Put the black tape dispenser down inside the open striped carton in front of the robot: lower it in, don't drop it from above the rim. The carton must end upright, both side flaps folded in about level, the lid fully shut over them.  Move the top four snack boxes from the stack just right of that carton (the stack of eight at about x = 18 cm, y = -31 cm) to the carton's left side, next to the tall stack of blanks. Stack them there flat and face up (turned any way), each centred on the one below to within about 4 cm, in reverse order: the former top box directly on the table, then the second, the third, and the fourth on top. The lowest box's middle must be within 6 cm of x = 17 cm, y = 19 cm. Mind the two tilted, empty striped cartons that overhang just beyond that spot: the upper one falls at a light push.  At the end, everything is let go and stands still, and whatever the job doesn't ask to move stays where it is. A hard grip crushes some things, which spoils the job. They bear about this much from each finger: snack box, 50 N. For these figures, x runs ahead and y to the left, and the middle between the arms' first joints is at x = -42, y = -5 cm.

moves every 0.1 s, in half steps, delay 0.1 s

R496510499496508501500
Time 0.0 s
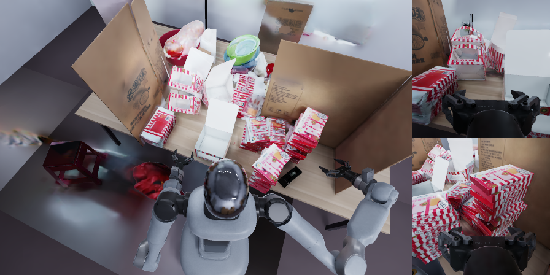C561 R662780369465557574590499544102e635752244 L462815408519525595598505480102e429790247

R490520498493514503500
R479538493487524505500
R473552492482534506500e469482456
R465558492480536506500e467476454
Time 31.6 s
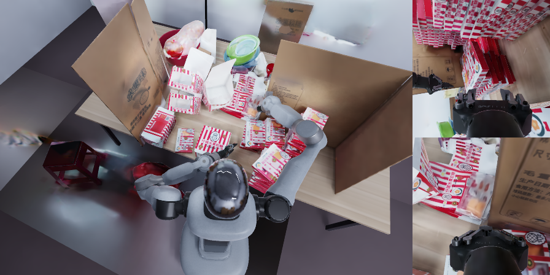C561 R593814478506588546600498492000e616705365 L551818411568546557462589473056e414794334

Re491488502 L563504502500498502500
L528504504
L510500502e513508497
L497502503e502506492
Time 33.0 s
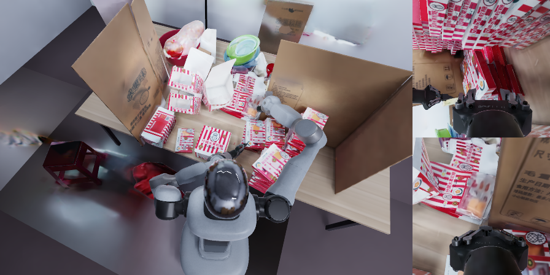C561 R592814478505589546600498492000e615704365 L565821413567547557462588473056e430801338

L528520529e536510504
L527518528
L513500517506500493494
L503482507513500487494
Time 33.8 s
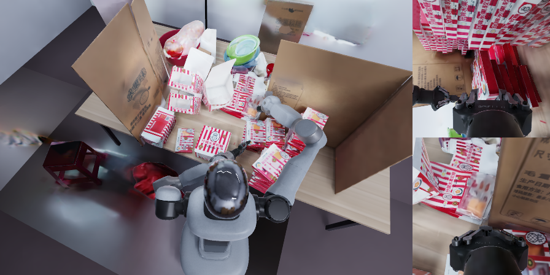C561 R592814478505589546600498492000e615704365 L571819418572532561472595483042e434804334

L497484497508500492488
L496490499505500495488
L498490500505500495488
L498492500505500495488
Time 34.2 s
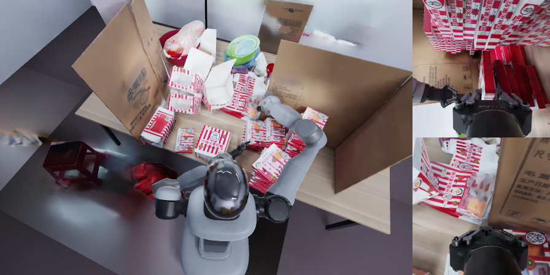C561 R592814478505589546600498492000e615704365 L570816417574524563478597488028e432804331

L490480500508500490488
L479468502514500485494
L481480502508500490488
L494490501503500497494
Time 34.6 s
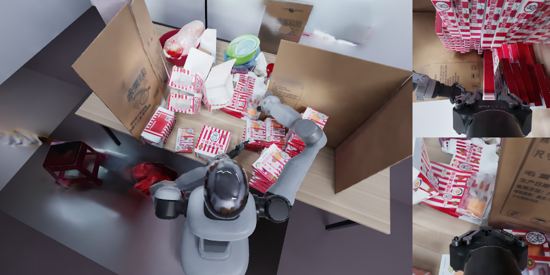C561 R592814478505589546600498492000e615704365 L568812417575515564485599494025e430805328

L500494500500500498494
L500494500500500498494
L500494500500500498504
L502494500
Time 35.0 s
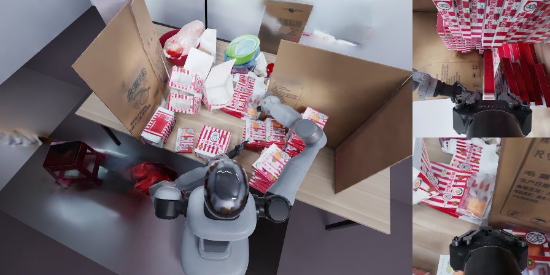C561 R592814478505589546600498492000e615704365 L568812417575514564486599494025e429805328

L502494500
L500496500
L500496500
hold
hold
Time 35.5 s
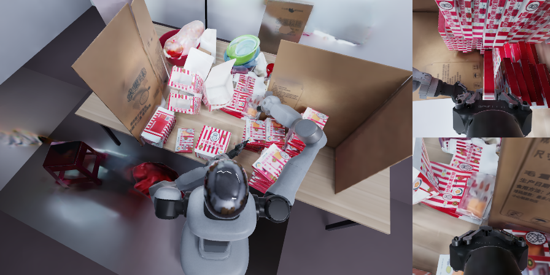C561 R592814478505589546600498492000e615704365 L568811417576514564487599495025e428804327

hold
L467500503502500498500
L435500506505500497500
L393504513505500497500
L377500510503504497500
L364502513
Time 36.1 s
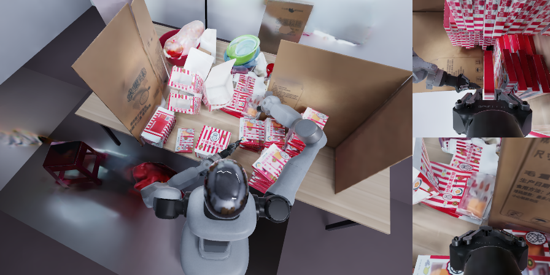C561 R592814478505589546600498492000e615704365 L553811418577510563490599497025e417800323

L368502512502502498500
L369504510
L366506514
L366506512500502502500
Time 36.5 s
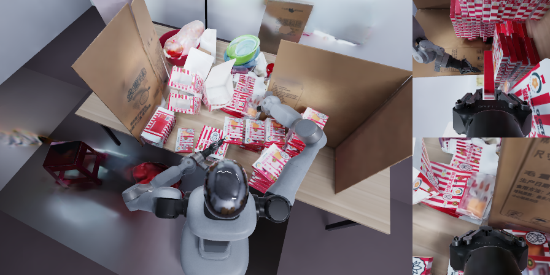C561 R592814478505589546600498492000e615704365 L525811421578508562491600499025e398787317

L366506512
L364510515500502502500e447434470
L364512515e457438472
L359512518
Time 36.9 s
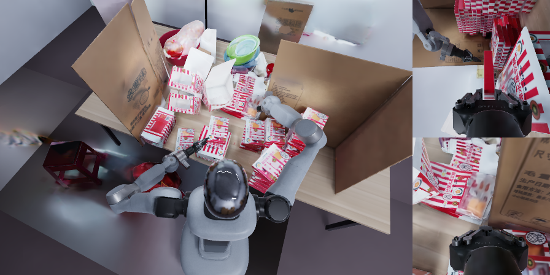C561 R592814478505589546600498492000e615704365 L499811422580507560491600499025e385773311

L359514516499500504500
L359512516
L357512518500500502500
L357514518
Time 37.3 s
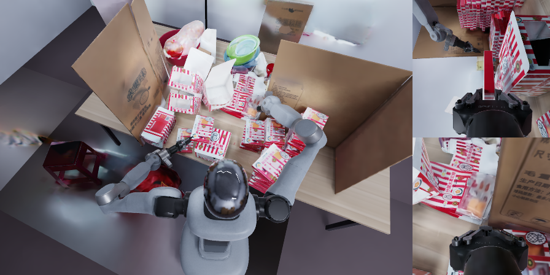C561 R592814478505589546600498492000e615704365 L473811425581507558491600499025e379761309

L355516517499500504500
L369544516
L382570517
L430610511
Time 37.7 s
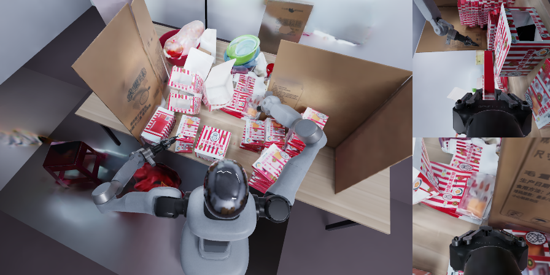C561 R592814478505589546600498492000e615704365 L448816427582507557491600500025e378759310

L463634508
L487630503
L484614507
L482586508e541542548
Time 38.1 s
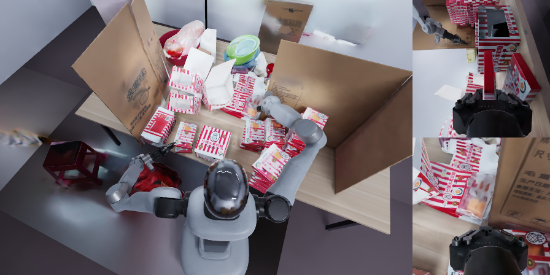C561 R592814478505589546600498492000e615704365 L443840427582508557491600500025e387774314

L487570505e533528546
L489536506494500511514
L497510505488500518512
L499488504482500525520
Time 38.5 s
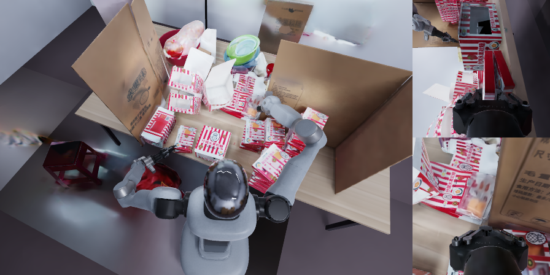C561 R592814478505589546600498492000e615704365 L442851429581514558486599496031e391778320

L513492499477502530513
L515490497477504530516e454422494
L513492497479502530510e465428502
L492496480485502521507
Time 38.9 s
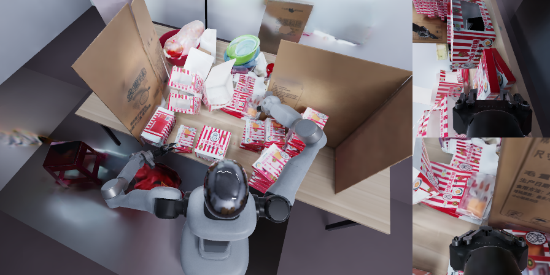C561 R592814478505589546600498492000e615704365 L441850430575539554466592480051e382764317

L475492466492504510500
L461486465494502507500
L463470471
L483480482
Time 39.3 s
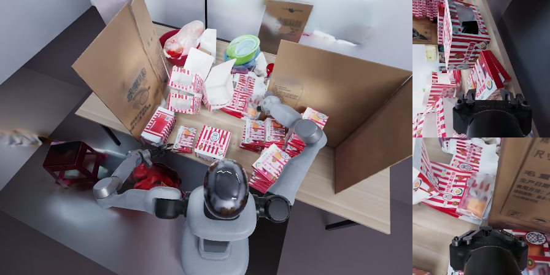C561 R592814478505589546600498492000e615704365 L436846425572548551459588476056e377755315

L495496493
L501504496
L497506497
L497506497
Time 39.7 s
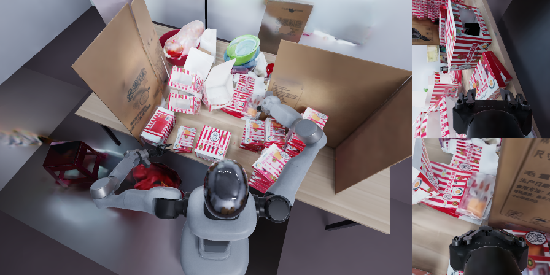C561 R592814478505589546600498492000e615704365 L435844424572548550458588476055e376751313

L497506497
L497506497
L498504498
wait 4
R498524500500502500500 L512476490
R498548498500506500500 L527452481
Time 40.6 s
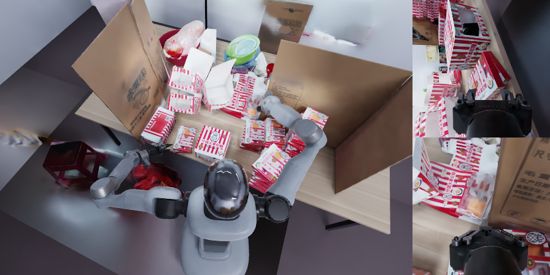C561 R592814478505588547600498491000e615705366 L435844423572548550458587475055e376750313

R498572491500506500500 L546418469502498498500
R500576492500506500500 L562400462
R502572492 L587404460
R501564494 L602414463501502496500
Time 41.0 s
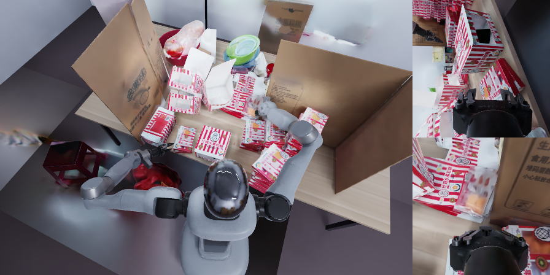C561 R591826477507588547599499488000e614710368 L442829418570548553459588475056e372736309

R500536480 L621436469
R498514463 L628456475500500498500
R493500458e533496479 L636472485
R488498461e531498480 L639480490503500497500
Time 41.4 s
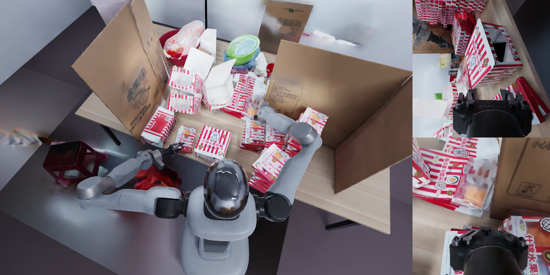C561 R591832473508588547599498487000e615713368 L464819413569548554459588474056e372732308

R480502461 L636486495
R478504458 L634488495
R489496494 L632488496502498498500
R502488529 L632488496e545624526
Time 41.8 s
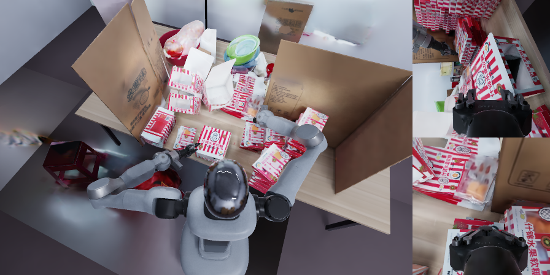C561 R588832467507588547599499487000e619711365 L490819412569548555460588474056e376749313

R516448551 L635488493e557628529
R521412552 L627488499501498496500
R520402549e499476494 L625488499
R513416542e499482496 L628492497
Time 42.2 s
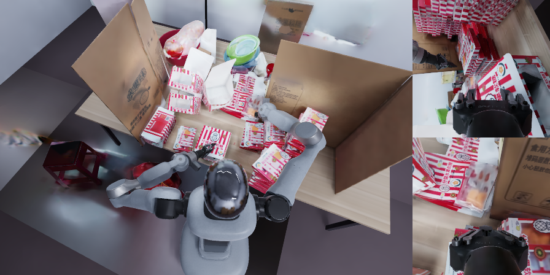C561 R590821474507589546599498488000e617709366 L516818411568547556461588473056e388773320

R510458521 L628494497500498500500
R508482510 L623498500
L622506502500498498500
L619520510e614566533
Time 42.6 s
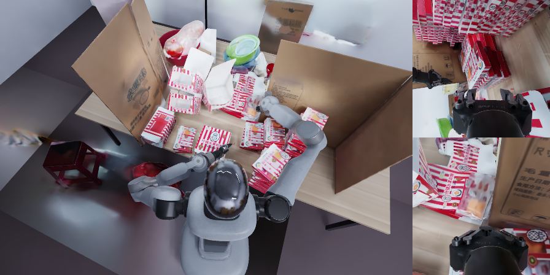C561 R592814478507588547599499487000e617707365 L542818410568547557462588473056e407790330

L591538514e594550519
L563548522
L525538518
L506514510
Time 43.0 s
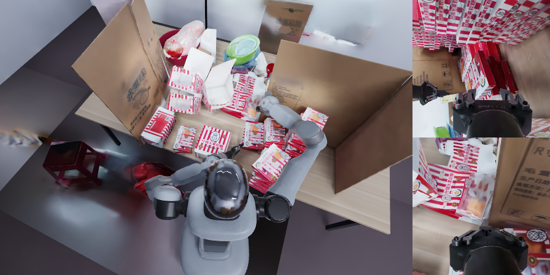C561 R592814478507588546599499487000e617707365 L559824412568547557462588472056e423799334

L497500505
L499496504
L499496504
L499498504
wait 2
L514508511
L530518523
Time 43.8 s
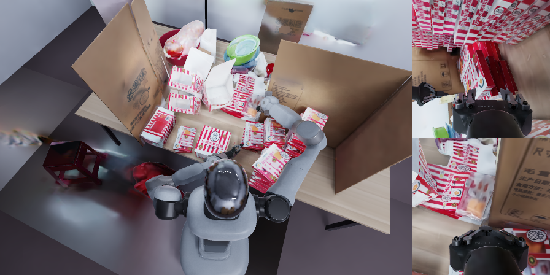C561 R592814478507588546599499487000e617707365 L560825414568547557462588473056e425800335

L537522527
L533524526
L531522525
L531520525
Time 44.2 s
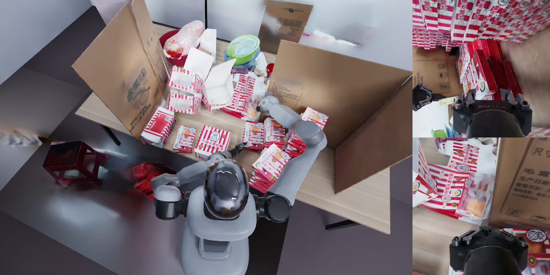C561 R592814478507588546599499487000e617707365 L566829419568546557462589473056e431801338

L515504516505500495494
L503486503511500488494
L495484495513498487488
L497476493514500485488
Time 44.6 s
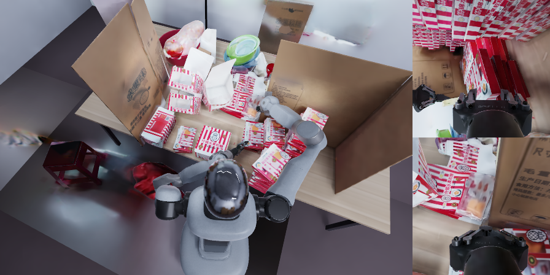C561 R592814478507588546599499487000e617707365 L569828421570540560467592478050e434802337

L497476493512500484488
L497480497511500486488
L499486496508500490488
L497492497506500493488
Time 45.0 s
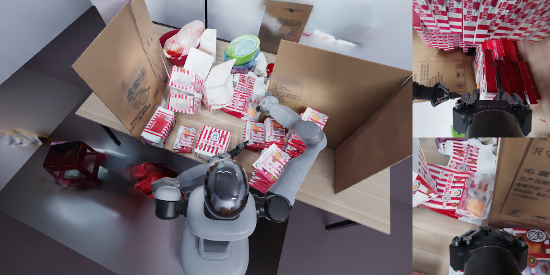C561 R592814478507588546599499487000e617707365 L569823421573527562477596487035e431803333

L498494498503500495488
L498496500503500497488
L494480499505500495488
L490464500506500491494
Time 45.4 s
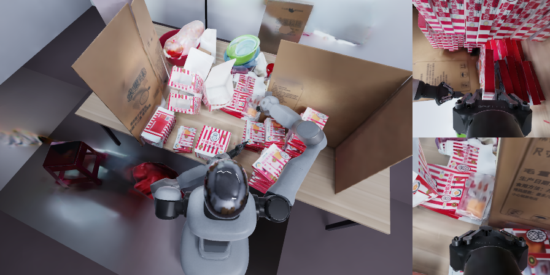C561 R592814478507588546599499487000e617707365 L568821420574522563480597490027e430804331

L488452499508500490494
L490452500508500490494
L494470499506500493504
L500486498
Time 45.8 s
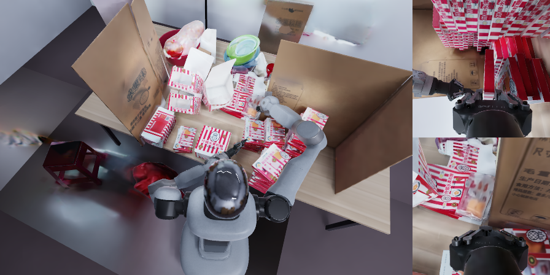C561 R592814478507588546599499487000e617707365 L566814421575515564485599495026e428803330

L501496496
L502496498
L502496498
L502496498
L500496498
L500496498
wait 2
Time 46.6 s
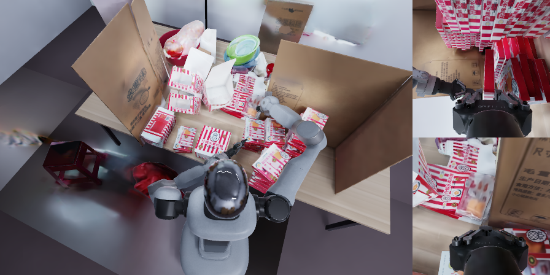C561 R592814478507588546599499487000e617707365 L566813420575514564486599495026e427803329

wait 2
L469500501
L438500503503500497500
L400502507503500495500
L384502505503502495500
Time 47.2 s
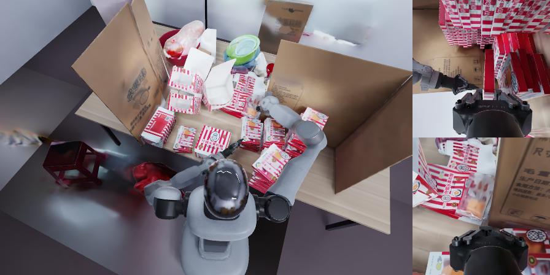C561 R592814478507588546599499487000e617707365 L557813421576511564488599497026e420801327

L371502509
L374500507502502498500
L376500508
L373502509
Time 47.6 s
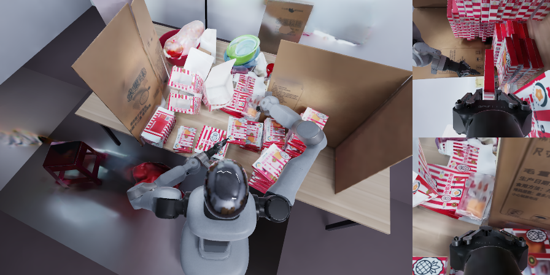C561 R592814478507588546599499487000e617707365 L532813422577508563491600499026e402790320

L373502509500502502500
L373504509
L370506513e448436468
L370508513e455440470
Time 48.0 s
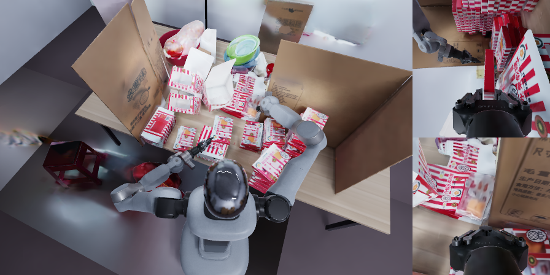C561 R592814478507588546599499487000e617707365 L507812423578508562491600499026e388776314

L368506512498500502500
L366506514
L366510514500500502500
L366510514
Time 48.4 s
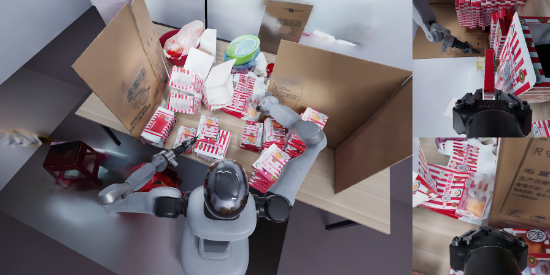C561 R592814478507588546599499487000e617707365 L481812425579508561491600499026e380764310

L362510515500500502500
L362508515
L366524516
L370540514497500503500
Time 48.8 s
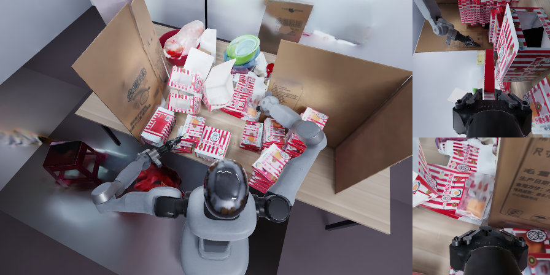C561 R592814478507588546599499487000e617707365 L456813426580507559491600500026e377757309

L409580513
L444612512
L479620504
L482602508
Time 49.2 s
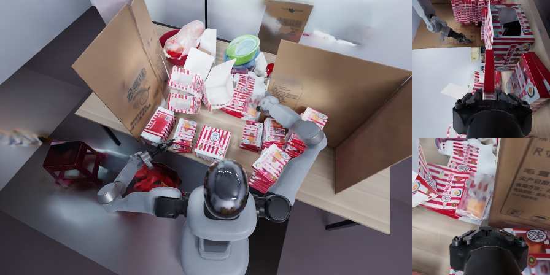C561 R592814478507588546599499487000e617707365 L443829427581508558490600499026e381766311

L484574509
L487564505
L490530506494498509514e497488516
L496504509488498516512e469450503
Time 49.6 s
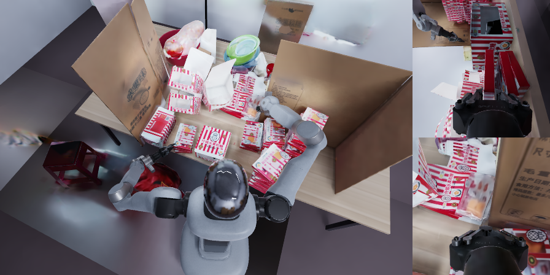C561 R592814478507588546599499487000e617707365 L442844428580510559489599498027e387775315

L501486506482500525520
L514492501477502530513
L515490497477502530516
L511488498478502528510
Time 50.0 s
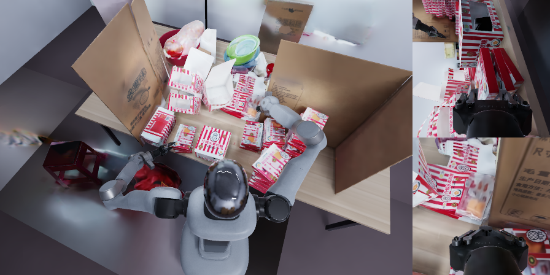C561 R592814478507588546599499487000e617707365 L441845429575533557471594483047e380763314

L489488485486502519507
L469488473494502511500
L460484469494500507500
L467466472
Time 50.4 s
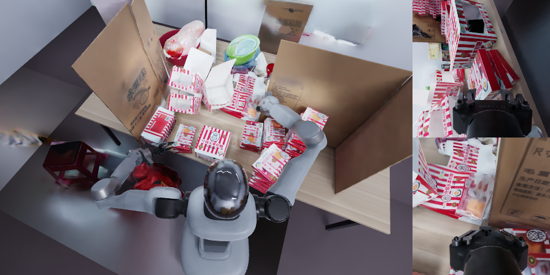C561 R592814478507588546599499487000e617707365 L438842426571547553459588476056e376752313

L483474484
L496494491
L501504496
L497504497
